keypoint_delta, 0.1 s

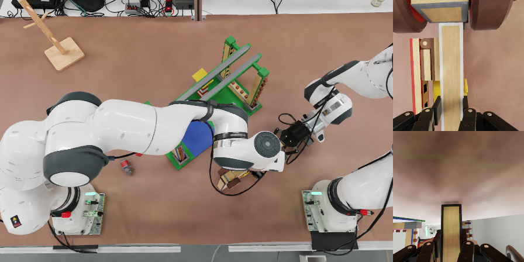R 311 981 271, -76 39 -52, 56 -2 -83, 32. L 190 922 198, 5 100 3, 55 0 -83, 32. Camera 1036, -1 94 35, 100 1 0

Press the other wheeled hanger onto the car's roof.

R498499501517499476481501528 L500500500483500526518500474
